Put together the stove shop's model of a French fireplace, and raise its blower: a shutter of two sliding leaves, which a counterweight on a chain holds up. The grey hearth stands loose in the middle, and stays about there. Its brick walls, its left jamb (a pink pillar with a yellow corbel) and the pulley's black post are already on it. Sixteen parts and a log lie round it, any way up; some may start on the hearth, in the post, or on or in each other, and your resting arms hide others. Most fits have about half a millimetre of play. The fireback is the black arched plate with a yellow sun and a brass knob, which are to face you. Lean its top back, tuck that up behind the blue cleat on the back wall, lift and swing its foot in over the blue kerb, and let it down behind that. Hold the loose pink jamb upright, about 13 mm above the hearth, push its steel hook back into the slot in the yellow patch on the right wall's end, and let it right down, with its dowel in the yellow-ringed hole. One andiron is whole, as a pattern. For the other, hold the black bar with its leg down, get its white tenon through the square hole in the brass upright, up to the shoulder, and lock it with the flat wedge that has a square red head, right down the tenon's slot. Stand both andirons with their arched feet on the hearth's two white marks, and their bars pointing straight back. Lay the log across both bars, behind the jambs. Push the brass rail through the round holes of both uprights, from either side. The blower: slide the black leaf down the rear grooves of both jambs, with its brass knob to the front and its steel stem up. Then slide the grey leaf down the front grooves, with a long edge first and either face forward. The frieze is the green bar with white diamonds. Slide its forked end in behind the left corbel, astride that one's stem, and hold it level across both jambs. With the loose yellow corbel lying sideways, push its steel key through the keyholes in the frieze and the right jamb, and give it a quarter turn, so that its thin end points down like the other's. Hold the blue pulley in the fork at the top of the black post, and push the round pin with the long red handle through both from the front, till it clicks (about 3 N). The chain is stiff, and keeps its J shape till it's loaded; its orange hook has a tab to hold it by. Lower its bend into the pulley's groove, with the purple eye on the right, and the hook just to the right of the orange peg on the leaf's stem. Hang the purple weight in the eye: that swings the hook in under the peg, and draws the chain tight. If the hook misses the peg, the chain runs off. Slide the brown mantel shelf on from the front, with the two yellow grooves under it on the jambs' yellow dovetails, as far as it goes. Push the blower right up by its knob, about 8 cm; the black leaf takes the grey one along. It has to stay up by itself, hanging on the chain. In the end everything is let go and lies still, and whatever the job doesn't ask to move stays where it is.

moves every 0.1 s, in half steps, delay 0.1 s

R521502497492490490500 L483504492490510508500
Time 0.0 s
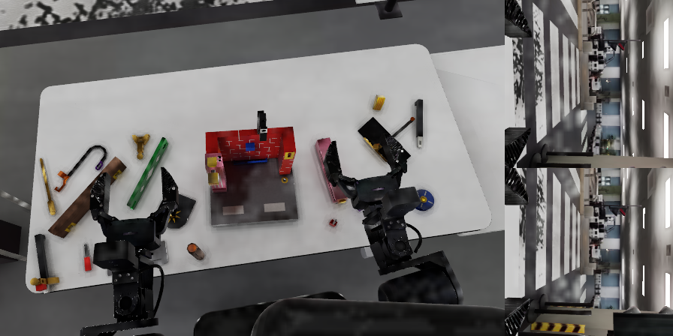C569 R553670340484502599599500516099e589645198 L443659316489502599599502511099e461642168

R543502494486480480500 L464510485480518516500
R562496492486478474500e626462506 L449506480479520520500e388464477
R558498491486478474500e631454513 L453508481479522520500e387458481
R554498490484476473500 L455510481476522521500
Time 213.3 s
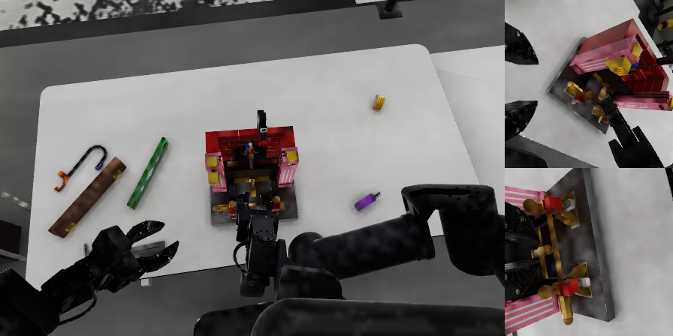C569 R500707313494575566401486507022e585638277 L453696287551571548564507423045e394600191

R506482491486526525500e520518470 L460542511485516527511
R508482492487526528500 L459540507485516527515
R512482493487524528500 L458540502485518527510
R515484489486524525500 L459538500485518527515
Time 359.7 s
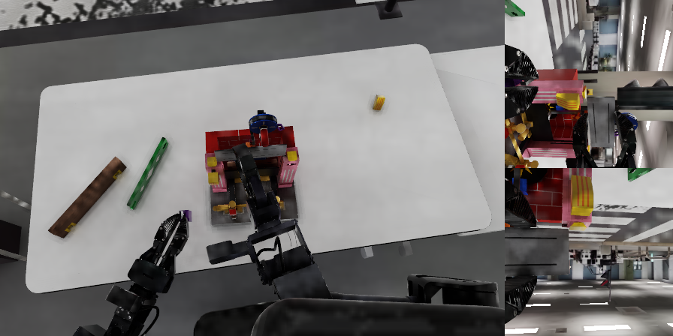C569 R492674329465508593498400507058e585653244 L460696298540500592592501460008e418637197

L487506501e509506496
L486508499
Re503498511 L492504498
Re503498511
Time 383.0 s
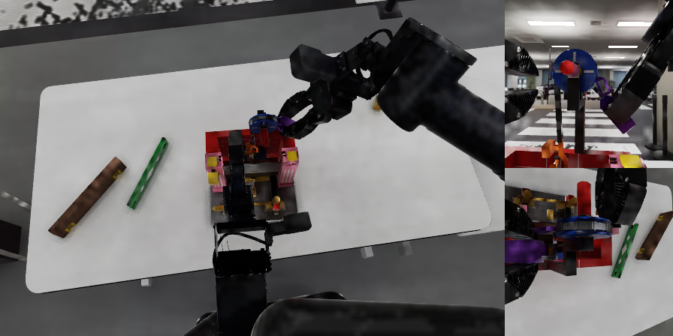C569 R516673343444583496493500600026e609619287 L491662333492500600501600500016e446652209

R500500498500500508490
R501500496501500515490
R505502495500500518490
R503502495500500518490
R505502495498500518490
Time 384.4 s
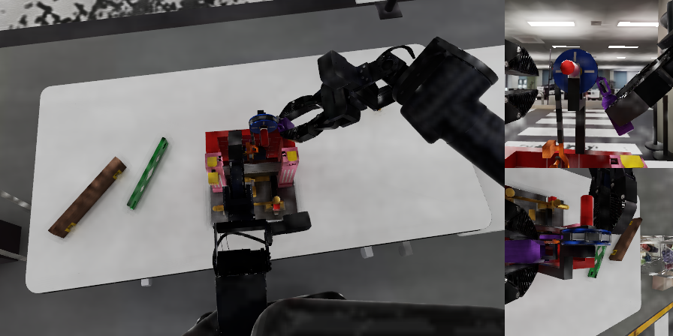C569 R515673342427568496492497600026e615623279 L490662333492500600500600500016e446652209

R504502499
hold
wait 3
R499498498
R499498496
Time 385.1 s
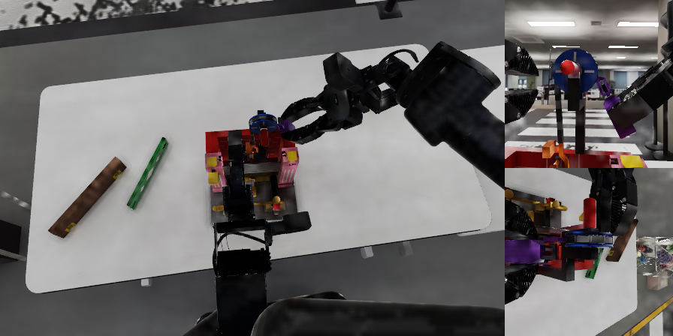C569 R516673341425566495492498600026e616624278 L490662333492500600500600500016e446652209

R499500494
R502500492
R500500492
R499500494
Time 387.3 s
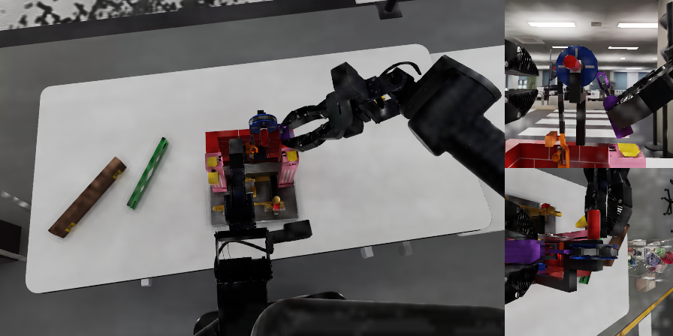C569 R516675338420560493491499600026e617626274 L491664329492499600501600501016e446652206

R492506498497500512490 L499514485
R492504498499500512490 L501512488
R492504498499500514490 L500510492
R490504498498500516490 L499504496
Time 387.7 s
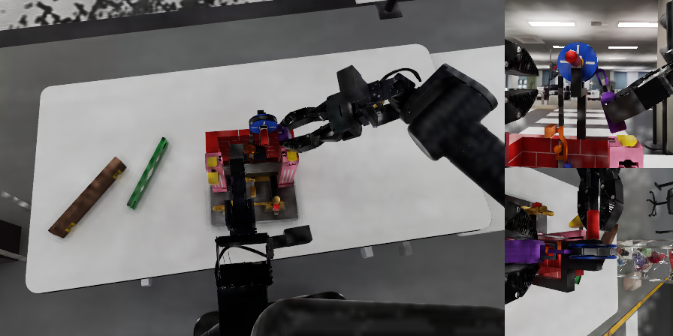C569 R515675338415553493491499600026e616628272 L491666327492499600501600501016e446652205

R488508497498500518490 L499504498
R488508497498500518490 L499504498
R490508498496500517490 L499504498
R490506498498500518490
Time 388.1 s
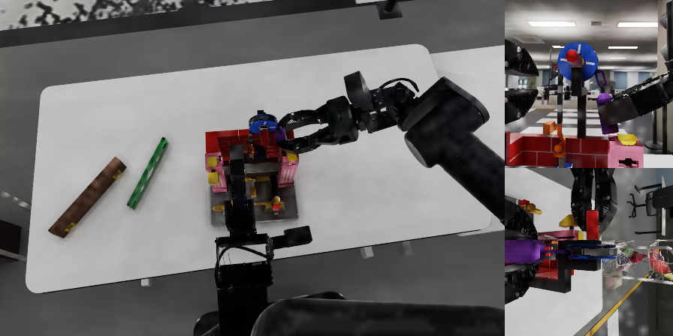C569 R513676338409542492491499600026e613632270 L491666327492499600501600501016e446652205

R488506499498500518490
R488506497498500518490
R492504498498500510490
R498504500
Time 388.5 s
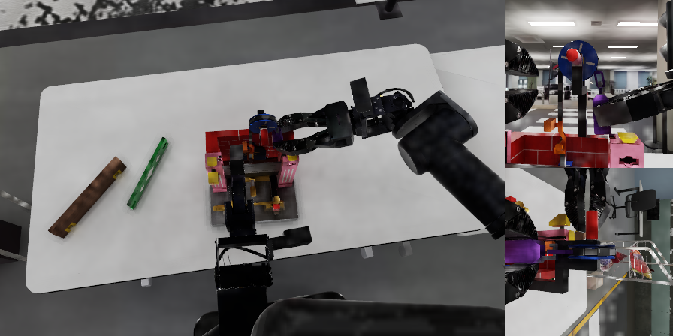C569 R511677337405531492491499600026e609635269 L491667327492500600501600501016e446652205

hold
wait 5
R497500497
R496502499501500504490
R496504499
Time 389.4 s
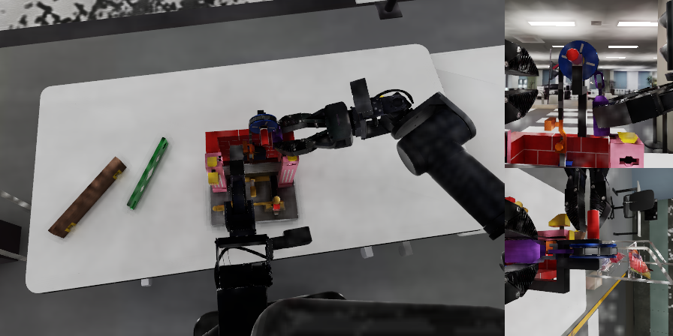C569 R510677337405529492491500600026e608636269 L491667327492500600501600500016e446652205

R498508500499500504490
R498506500499500504490
R498508500499500504490
R500504500
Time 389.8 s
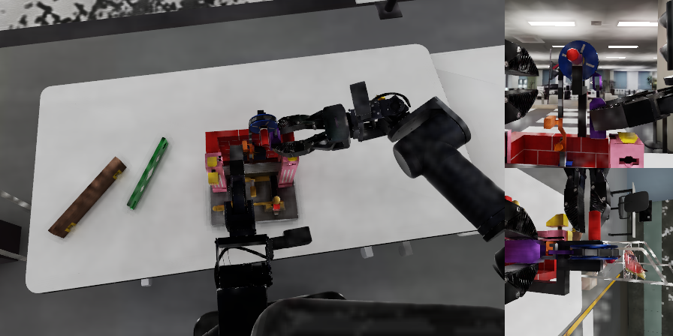C569 R509678337404526491491499600026e606637269 L491667327492500600501600500016e446652205

hold
hold
hold
R501500502500502500514
R501500502500502500513
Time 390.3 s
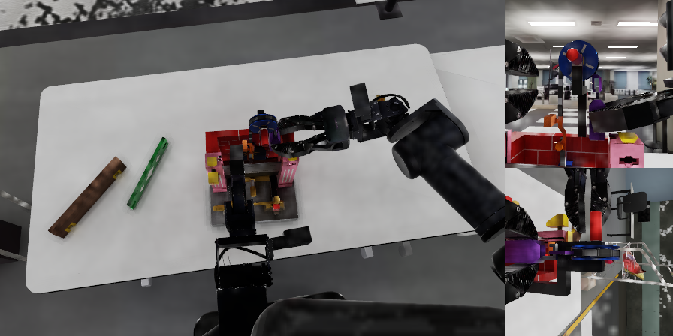C569 R509678337404526491491499600026e606637269 L491667327492500600501600500016e446652205

R502502500500500500511
R504506499
R502504499
hold
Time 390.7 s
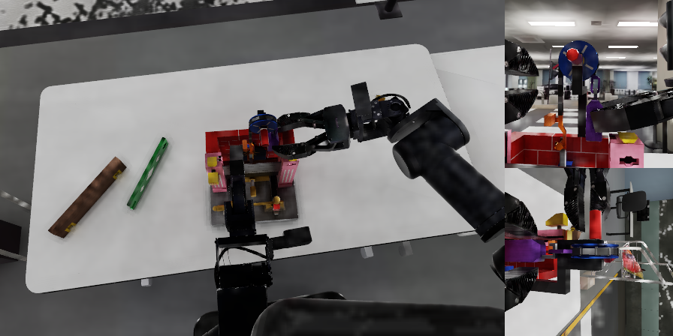C569 R510678337404525492491499600037e606637269 L491667327492500600501600500016e445652205

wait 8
R528494503 L470498505487498495500
R556486505 L441494513474494488500
R547486509 L452482513486494488500
R542486520497516497500 L456484512487494487500
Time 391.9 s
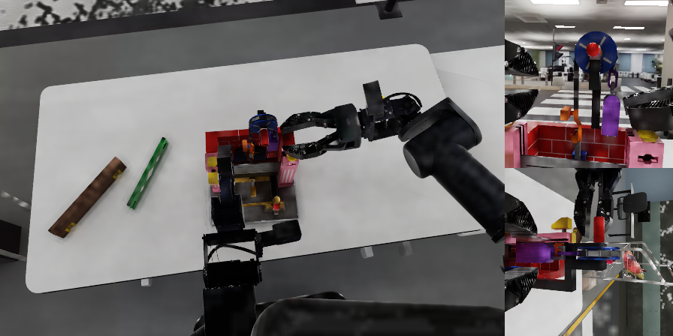C569 R516677338404526491491500600038e610636268 L484667328490512599505599489016e441651205

R551484527493528496500 L444504509476492482500
R541490518497520497500 L457492508486492488500
R531494516497520497500 L461494507489494487504
R537496527493530496500 L452514503478492480500
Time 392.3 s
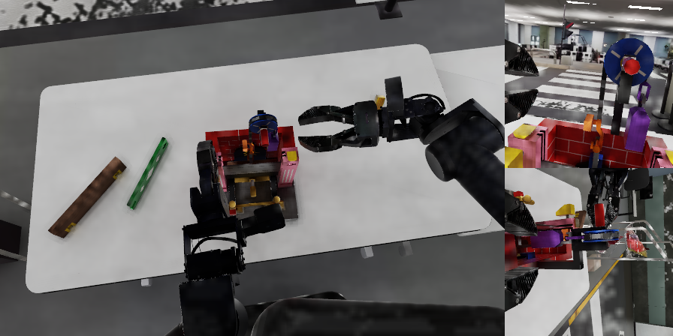C569 R525676342404528505506503600038e618633263 L475669329487526596516596476016e437649205

R550500533491534494500 L437512505477488478505
R546504530491534494500 L441514504477488478500
R546508530491534494500 L441516504477488478500
R546510530491534494500 L441518504477486476500
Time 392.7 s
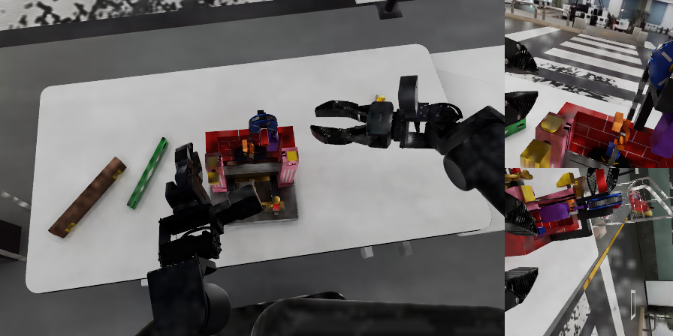C569 R534677349410534527531508595038e625630257 L465674329486546588533586460020e433648206

R546514530491534494500 L442520502479484476500
R548516530492534492500 L444520503478484478500
R548520530492534492500 L444522503478484478500
R546520530493534494500e499510477 L443520505480482479500
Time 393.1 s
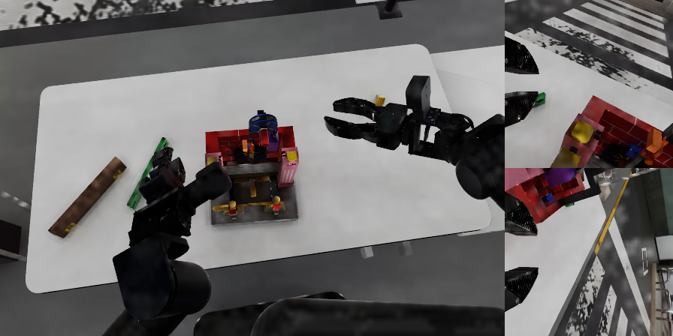C569 R544681356422541546555511583038e629629252 L454681328487564576551570450021e431647209

R546522530493534494500e495514478 L444524503480480479506e512506519
R544522531491536496500 L446526501480480479506e515506524
R546520532491536496500 L449532500478478478506
R544522531493534496500 L449532500480478479500
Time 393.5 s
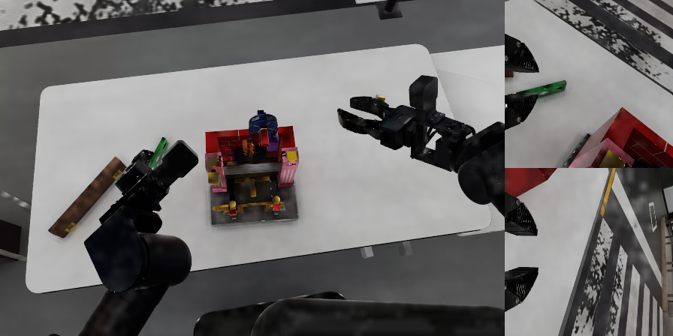C569 R555686363439548562575511565038e628631249 L443688327489577563568552448025e432647213

R544524531493534494500 L452532501480480479500
R546526532491534494500 L453538499478478478500
R545524534491534496500 L457542500478478480500e515502539
R546524538493536496500 L462548497478480480500e517502539
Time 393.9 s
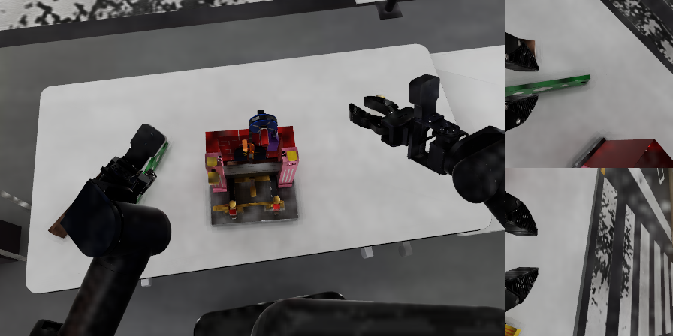C569 R565692369458555572589510544038e624635248 L434696326494588548582532452027e432646220

R545528536493536494500 L466556494477482478500
R543532533491536494500 L466556494477482478500
R543536533491534496500 L466556494476482480500
R543540535493534496500 L469558493476484480500
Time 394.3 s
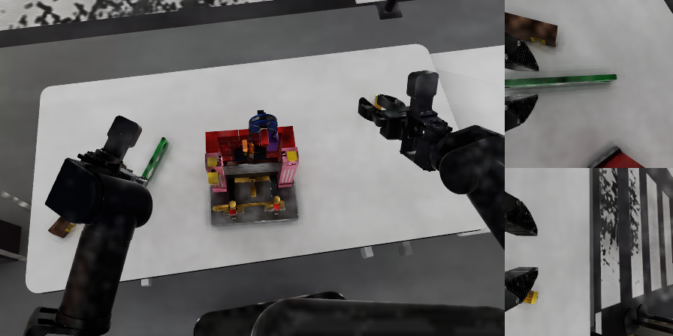C569 R575699376481561577598507518038e617639251 L427708324504595532591510460027e434645228

R525524523496522499500 L480534497486490488500
R520524519496518499500 L491508502497496497500
R531528524495522497500 L505498505
R527530523495522497500 L503498505e516506504
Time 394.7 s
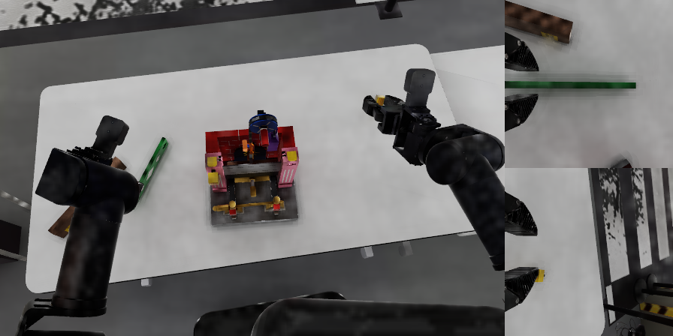C569 R582706381497565576600504501038e610642254 L424714323508597524593501465027e434644233

R515514516499512498500 L503498503e516506504
R511512513500510500500 L506502499
R514514512498512500500
R510516511496512499500
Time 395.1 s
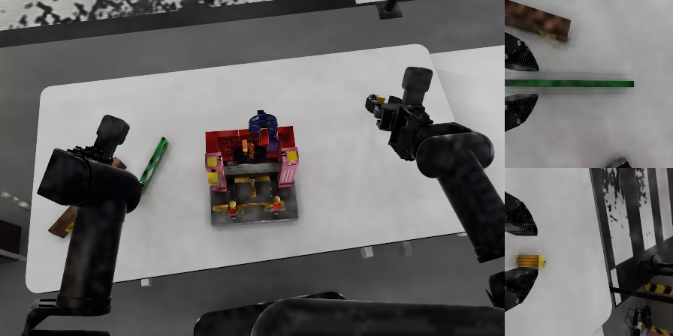C569 R586710383506566575600502491038e605643258 L425714323509597524593500465027e435644233

R509510513498510500500
R508508510500508500500
R510508509500508500500
R508508508498508500500
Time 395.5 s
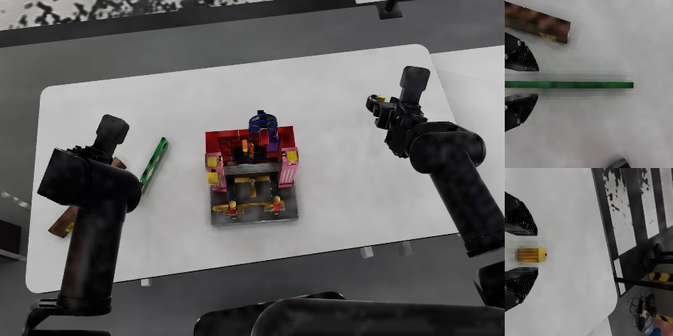C569 R588713385511567573599501484038e601644260 L424714323509597524593501464027e435644234

R508506510498506500500
R504504509500504500500
R501500504
Le510504502
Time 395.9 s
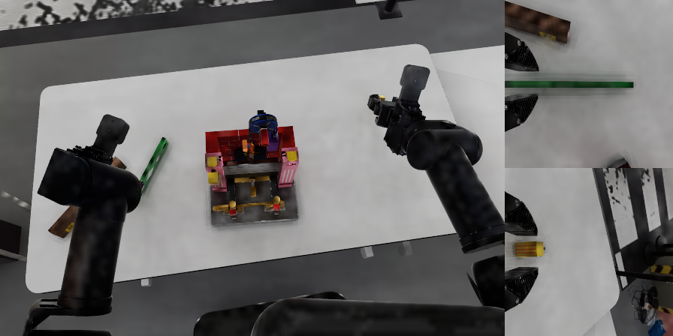C569 R590715386515568572598500480038e600644262 L424714323509597524593501464027e436644234

Le510504502
hold
hold
hold
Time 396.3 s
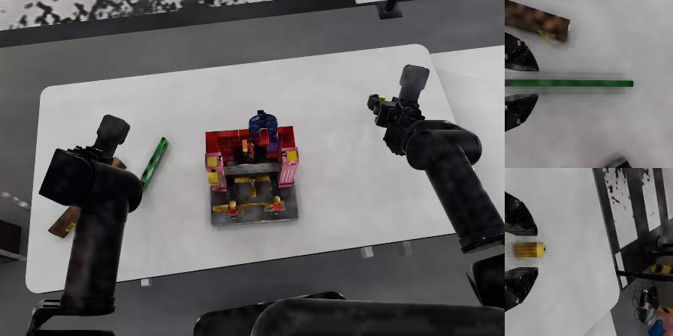C569 R590715386515568572598500480038e599644262 L425714323509597524593500464027e437645234

hold
hold
hold
hold
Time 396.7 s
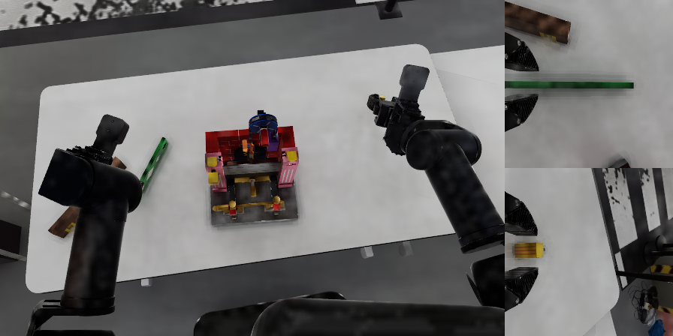C569 R590714386515568572598500480038e599644262 L424714323509597524593501464027e437645234

hold
L503518503
L505532503
L506536501
L500522500
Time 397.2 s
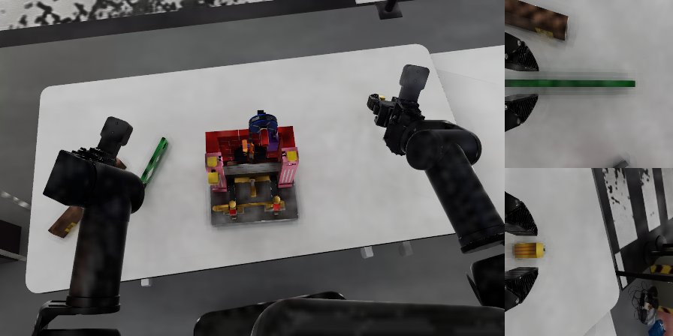C569 R590714386514568572598500480038e599644262 L425718324509597524593501464027e439646234

L500516500
L500516502
L503516503
L501516502
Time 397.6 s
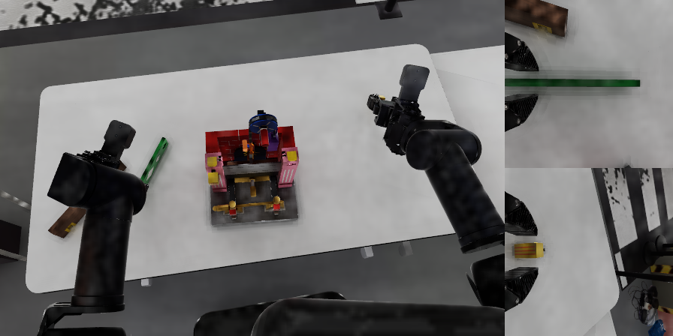C569 R590714386514568572598500480038e599644262 L425722324509597524593501464027e440646234

L501508502e491494504
L499506504e488494505
L493506504
L499510504
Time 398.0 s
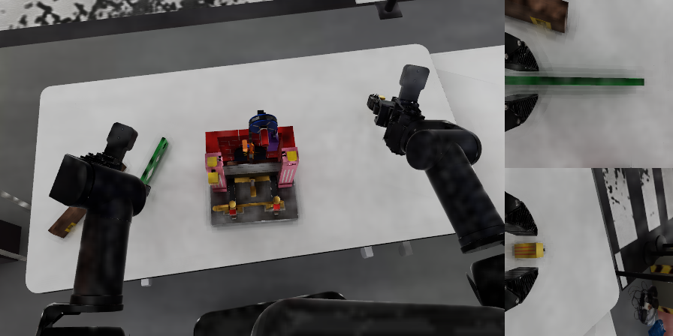C569 R590714386514568572598500480038e599644262 L425724324509597524593500465027e440646235

L500506502498500500472
L499500504499500498472
L499496506500500500481
L497496503502500500491
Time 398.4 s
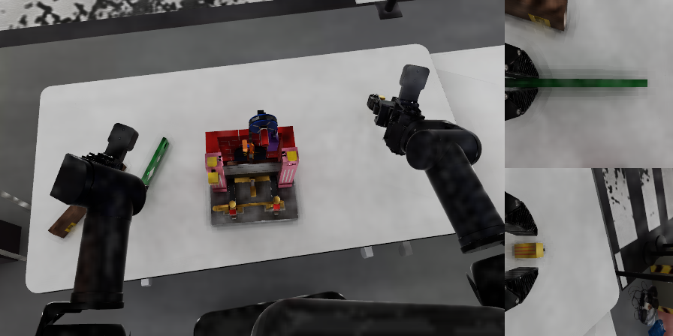C569 R590714386514568572598500480038e599644262 L426726324510597523593499464010e440645236

L497496503502500500490
L497498503502500500490
L498498501
hold
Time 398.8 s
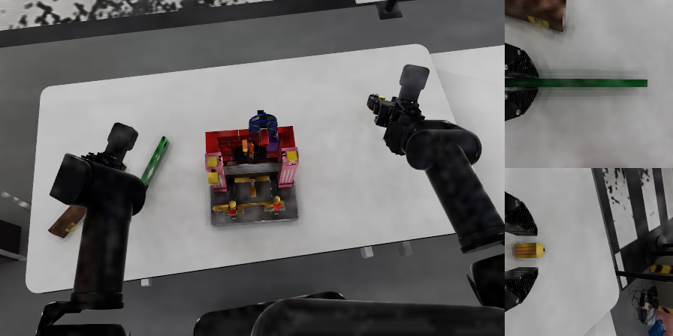C569 R590714386514568572598500480038e599644262 L426725325510597524593500464010e440645235

hold
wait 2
R502516509500498500500
R501528515500494500500
R501532513500494498500
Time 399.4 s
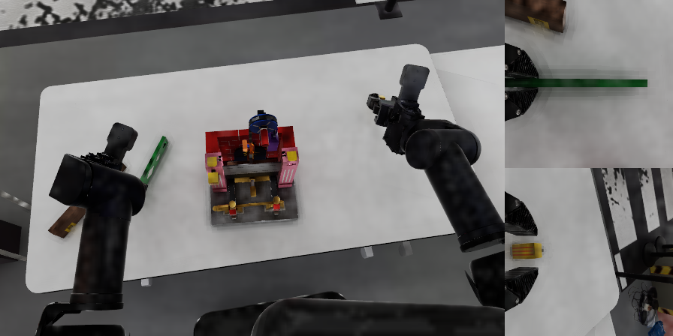C569 R590716388513567573598501481038e599643263 L425725325509597524593500464010e440645235

R502526511
R500522508498496500500
R499514506
R502512507
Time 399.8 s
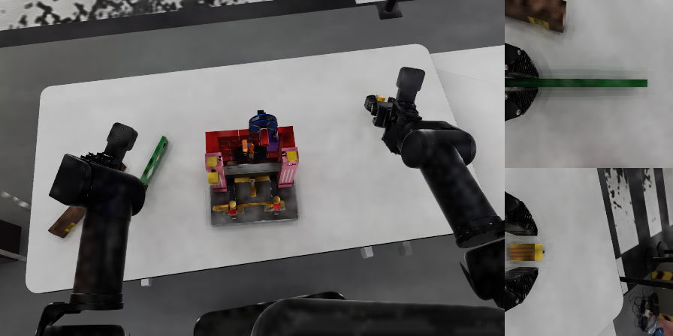C569 R590721390511568573599501484038e597642267 L425725325510597524593500464010e440645235

R501514506
R501516506
R501514506
R501510504
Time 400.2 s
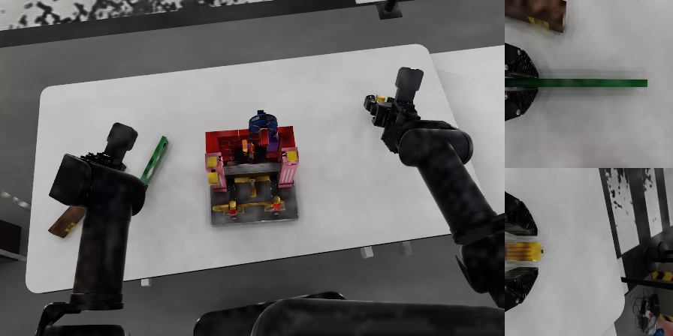C569 R590723391511568573599501484038e595641269 L425725325510597524593500464010e440645235

R500506502500498498463
R500502500500498498463
R499502498500498500473
R499502498500498500480
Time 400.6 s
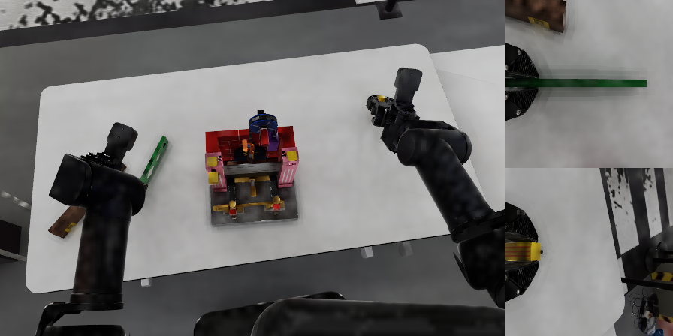C569 R590724392511567573599500485022e594641270 L425725325510597524593500464010e440645235

R500502498500500500480
R502502499500500500480
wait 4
R502484499 L502482500
R502464499 L502462500
R496436491500498508490 L503434503
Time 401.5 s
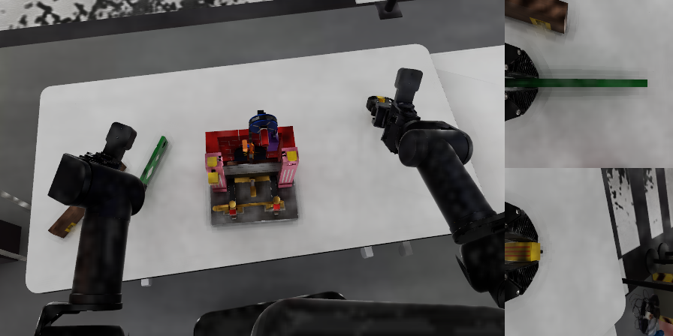C569 R590723391511568573599500485022e596641269 L425723324510597524594499465010e439645235

R490422481502498517490 L503416505
R490436473503498521490 L502412509
R486456466504498526490 L502420509
R488470464503498523490 L504430507
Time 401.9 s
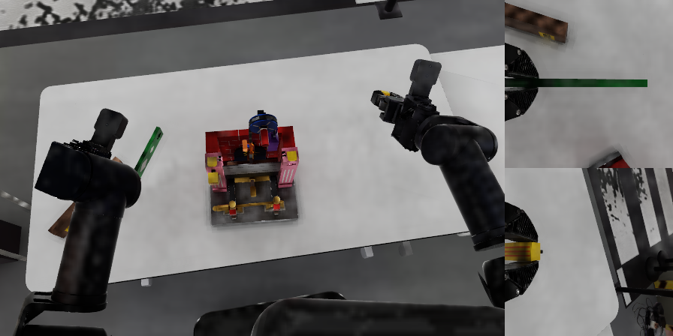C569 R588710386501568573598513487022e604642261 L426708324510597523594499465010e432642235

R489474460501498523490 L509428504502504500490
R485472459502498525490 L512426501502508500490
R486474457502498525490 L512428501504510501490e471478508
R483478453502498525490 L526434496506518499490e476484496
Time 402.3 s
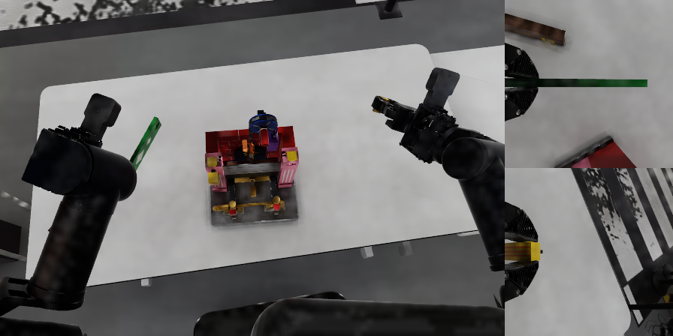C569 R584705378487566574595531489022e609644251 L427693324511597524593499462010e425637236

R482476448502498527490 L542444488507524498490
R484482455501500523490 L534452488506522499490
R481482450503500523490 L541458483505524497490
R471480442503498530490 L550456481507528498490
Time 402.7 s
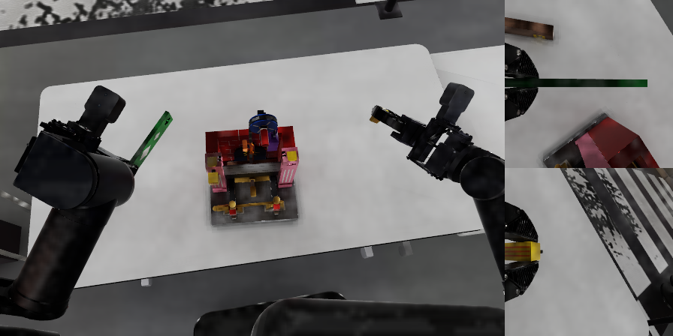C569 R580701368475562574588547490022e612645241 L434682321516595526586500449010e420635234

R482488448501498523490 L543466484507524498490
R487488452501498521490 L546472480505524497490
R478482445502498527490 L554472474505526497490e477486486
R482488448500500525490 L553474478506524499490e478484490
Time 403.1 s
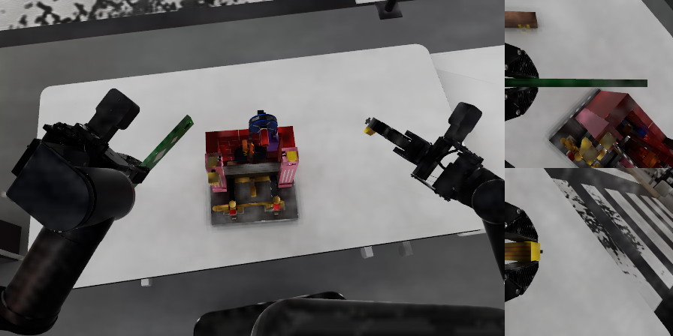C569 R575699357462556574578562493022e613645230 L443675317523594526575500434010e416633231

R484488449501500523490 L553480476506522501490
R484484447503500523490 L562484472504524501490
R484488445503498523490 L563488468504526499490
R484488445502498525490 L563496468504526501490
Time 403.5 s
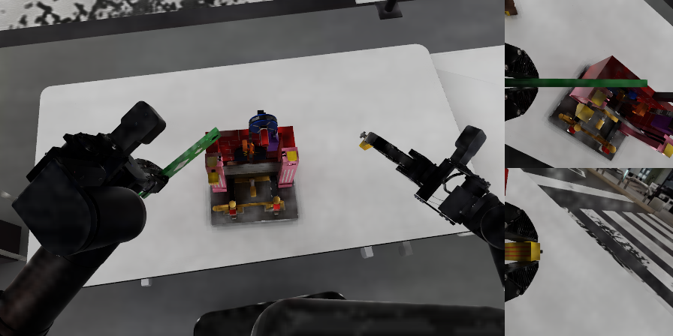C569 R570696346452548573566575494022e613644220 L455671312527593526563503422010e414631229

R484486445500500525490 L564504466501524502490e496494501
R486488445501500523490 L564506466501524502490e494492507
R484486447502498525490 L561506469503524505490
R486488447502498525490 L565514470501526506490
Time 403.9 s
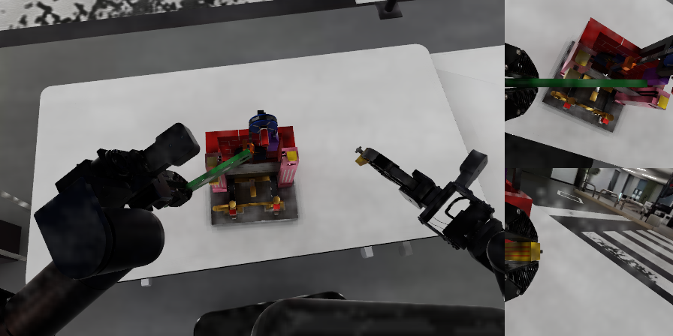C569 R566694334443537573551586496022e612642210 L467672305529593522549505413010e413631229

R486490447500500525490 L564518472499526506490
R484492449498500524490 L565522477497526503490
R480490448500498525490 L567526479497526505490
R481490452500498525490 L562528482496524507490
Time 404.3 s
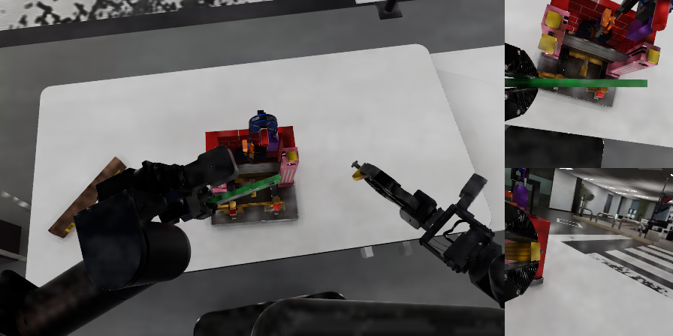C569 R563691324436525572535594498022e611639203 L480676300529594516532506406010e416632233

R476494453500498525490e505486479 L562532490492524506490
R470492454500498527490e507486481 L561538496490524506490
R471496456499498522490 L553536501492522506490
R464494454500500527490 L539526526495516505490
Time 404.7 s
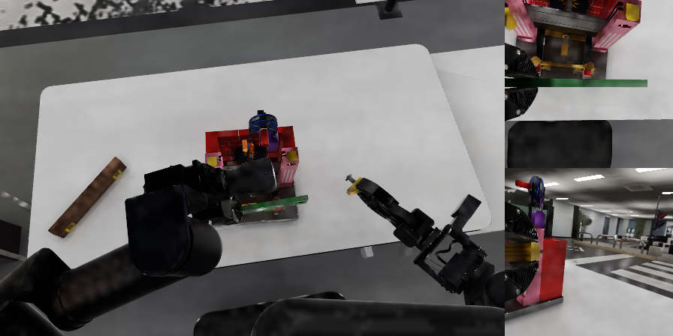C569 R558689314431513571517599499022e611637199 L493683298527596506516502401010e422633241

R456488450502500535490 L529520552495512503490
R469496468501500523490e499498496 L510510544e514486536
R488502491498500508490e516494504 L497502545e505482530
L493498554
